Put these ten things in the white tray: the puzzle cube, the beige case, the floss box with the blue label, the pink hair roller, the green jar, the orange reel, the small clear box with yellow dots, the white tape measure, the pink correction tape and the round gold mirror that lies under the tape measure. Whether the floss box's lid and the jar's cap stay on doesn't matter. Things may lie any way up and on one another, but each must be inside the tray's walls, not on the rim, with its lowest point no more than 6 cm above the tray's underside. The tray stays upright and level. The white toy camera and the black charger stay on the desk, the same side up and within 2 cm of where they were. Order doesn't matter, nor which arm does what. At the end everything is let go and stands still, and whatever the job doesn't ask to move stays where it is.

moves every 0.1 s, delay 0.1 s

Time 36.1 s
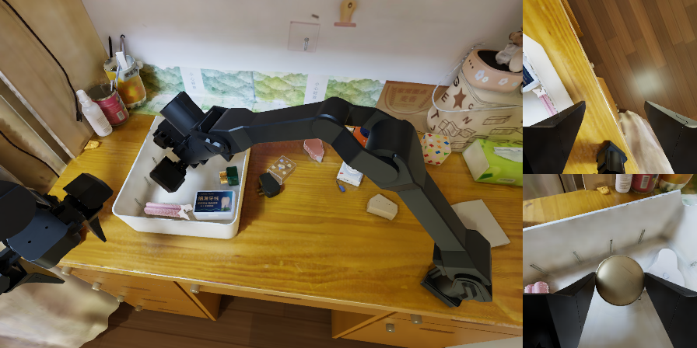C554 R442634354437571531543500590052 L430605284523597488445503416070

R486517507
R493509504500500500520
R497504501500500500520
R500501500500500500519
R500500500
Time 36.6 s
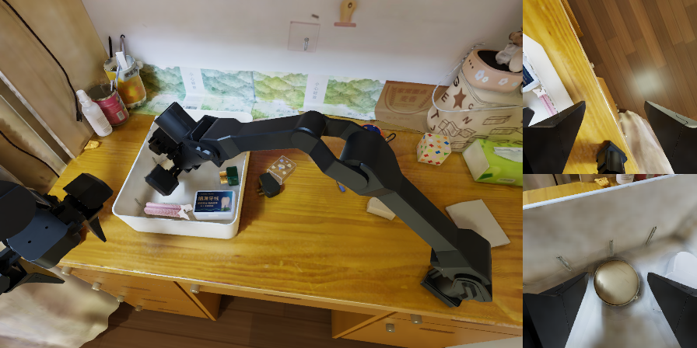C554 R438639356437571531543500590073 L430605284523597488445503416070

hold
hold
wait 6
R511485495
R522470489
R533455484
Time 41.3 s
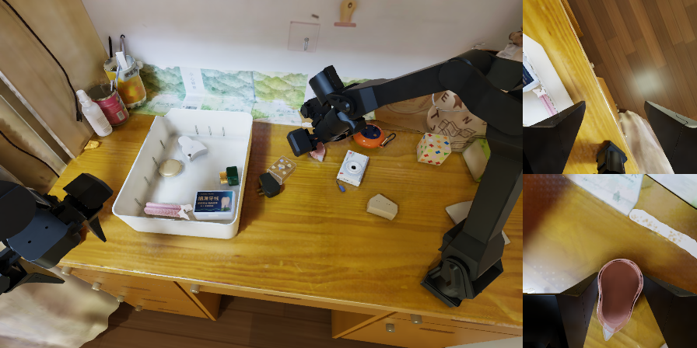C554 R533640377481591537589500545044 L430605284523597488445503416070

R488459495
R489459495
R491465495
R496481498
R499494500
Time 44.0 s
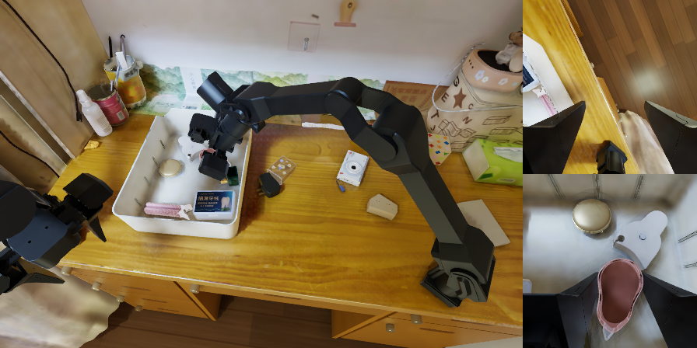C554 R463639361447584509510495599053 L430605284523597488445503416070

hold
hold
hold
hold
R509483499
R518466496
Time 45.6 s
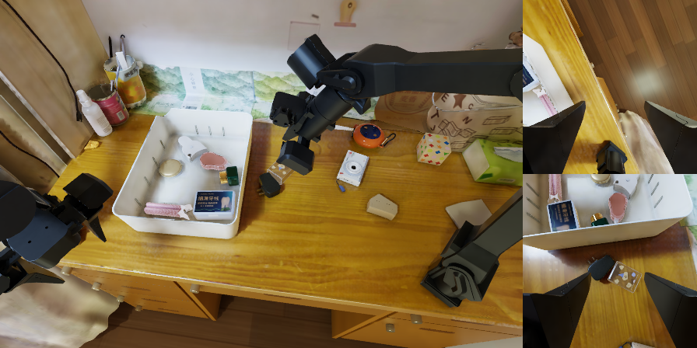C554 R516616345456589512525499597064 L430605284523597488445503416070

R567514477498507496505
R566514477497507496500
R567513477497506495500
R567513477498506496500
R566513477498505496500
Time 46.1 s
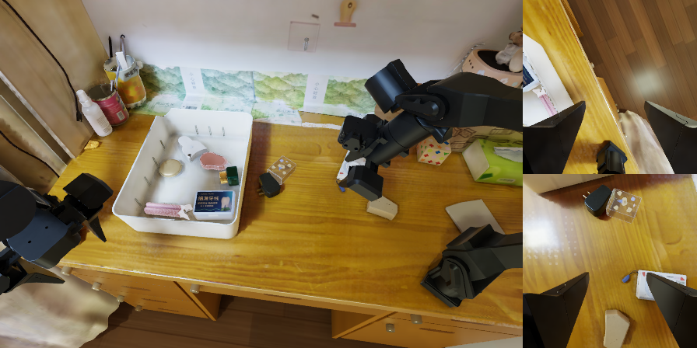C554 R550622333464592514536500593068 L430605284523597488445503416070

R564513477498505497500
R551509481499503498500
R540508486500502498500
R520504493500500499505
R507502497500500500505
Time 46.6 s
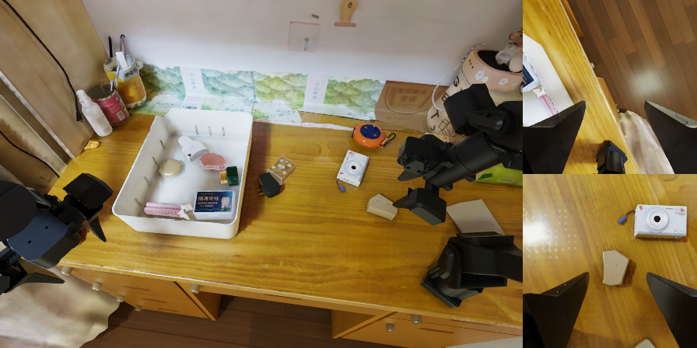C554 R573625325467593514540500592070 L430605284523597488445503416070

hold
hold
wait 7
R492506506500500499500
R485512511499499499500
R485523510
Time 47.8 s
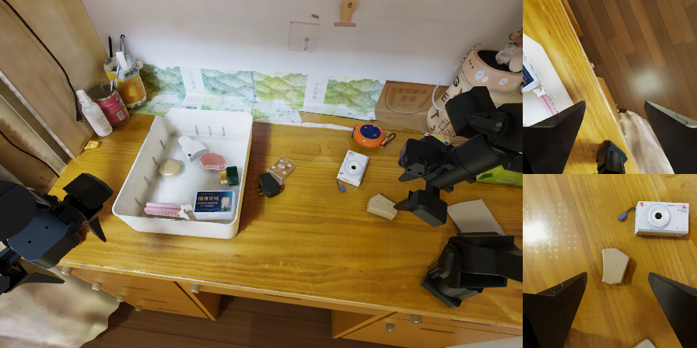C554 R569628327467594513540501592073 L430605284523597488445503416070

R490530506
R494531501
R496526500
R498519500
R498514500
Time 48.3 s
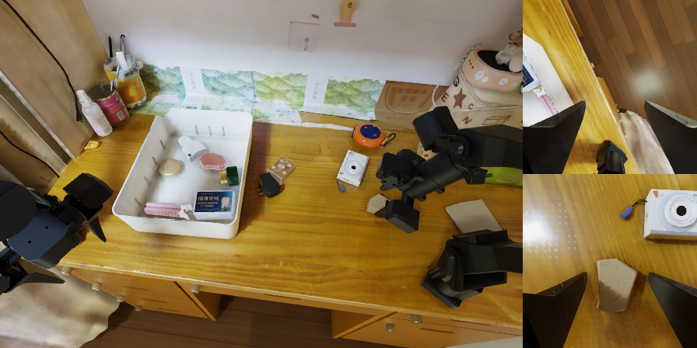C554 R566641328468594513539501592073 L430605284523597488445503416070

R499507500500500500460
R500503500500500500460
R500500500500500500460
R500500500500500500460
R500500500500500500460
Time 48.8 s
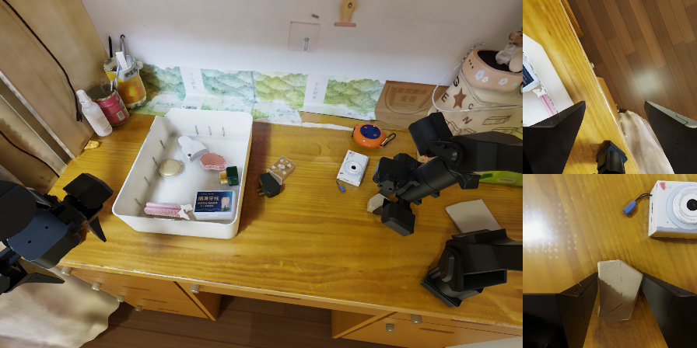C554 R566643328467594513540501592045 L430605284523597488445503416070

R500501500500500500460
R497491501
R495482500
R490467502
R488459503
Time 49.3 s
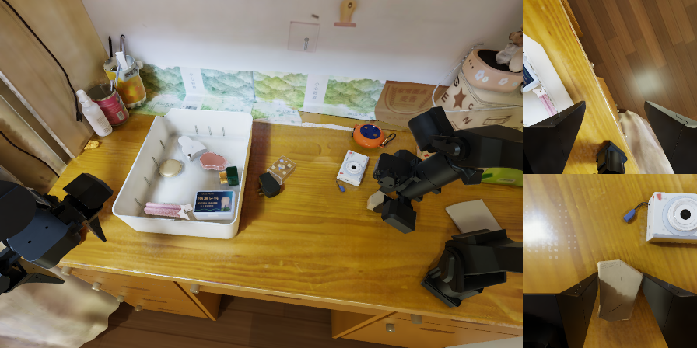C554 R564636328468594513539501592045 L430605284523597488445503416070

R488460503
R490466501
R494481501
R498493501
hold
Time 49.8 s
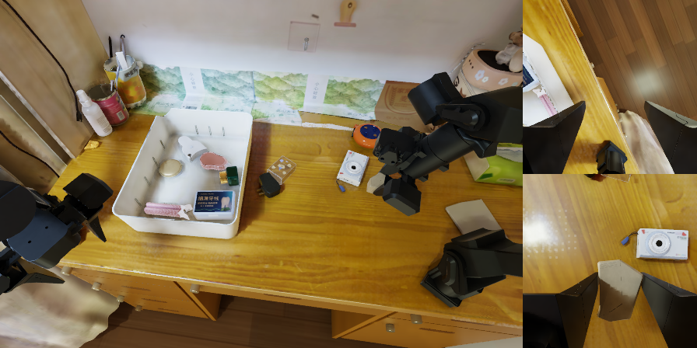C554 R560623329468594513540501592045 L430605284523597488445503416070

hold
hold
R484498503501499501490
R470496505501497501490
R452492508501495502490
R442490510501495502490
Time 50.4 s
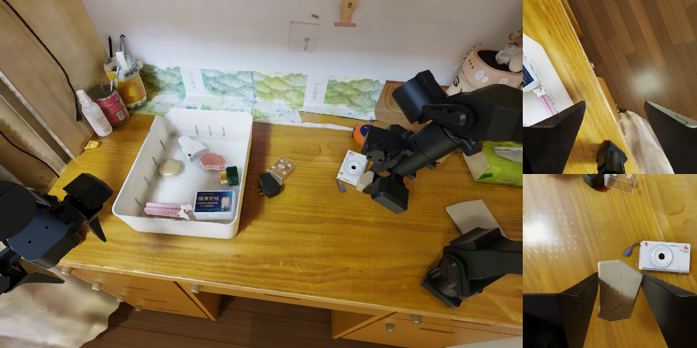C554 R550622331467594512536501593045 L430605284523597488445503416070

R434489510502493502490
R432489511502492503490
R432489511502490503490
R433489512502491503490
R432488511503490503490
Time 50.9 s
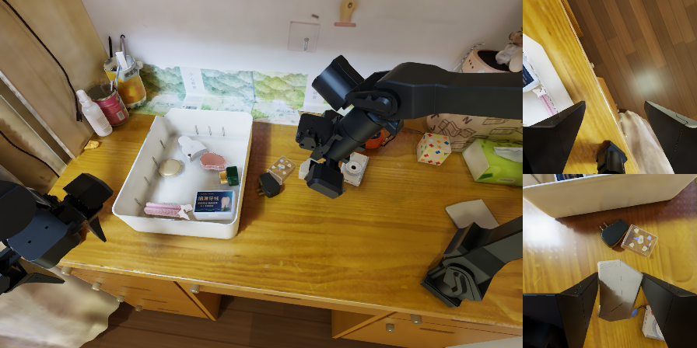C554 R517618337462592510522499598045 L430605284523597488445503416070

R432488511503490503490
R432488510502490503490
R433488511502490503490
R433487511502490503490
R432487510502490503490
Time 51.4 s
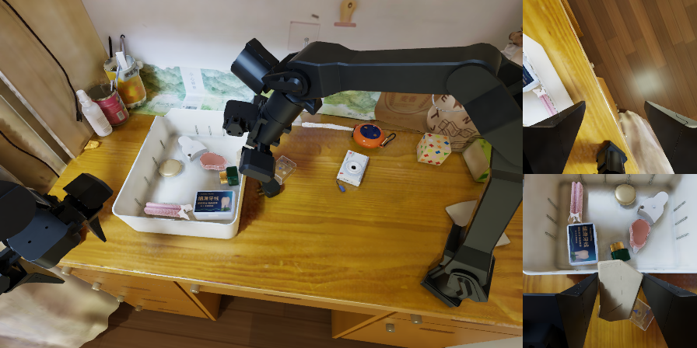C554 R483614343456590506505496600045 L430605284523597488445503416070

R435498510502491502490
R437508510503491502490
R457532507502494501490
R476550504501497501490
R491553502
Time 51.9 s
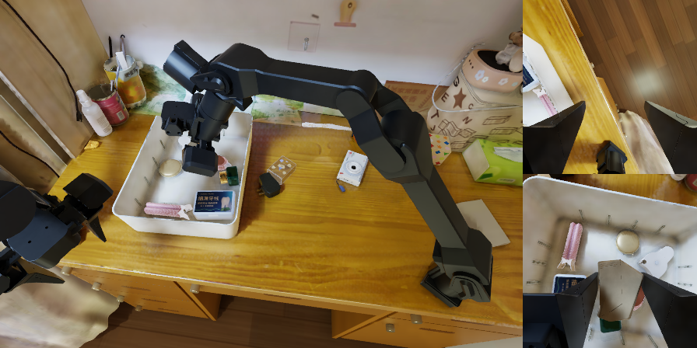C554 R458625347454589503493493600045 L430605284523597488445503416070

R497547501
R498531500
R498522500
R499511501500500500517
R500504500500500500517
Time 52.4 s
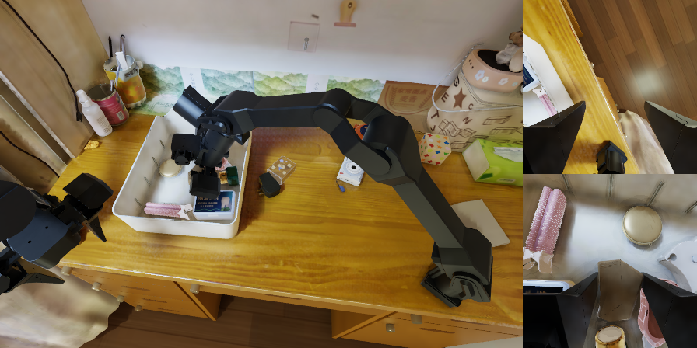C554 R458640347454589503493493600045 L430605284523597488445503416070

R500500500500500500516
hold
hold
hold
hold
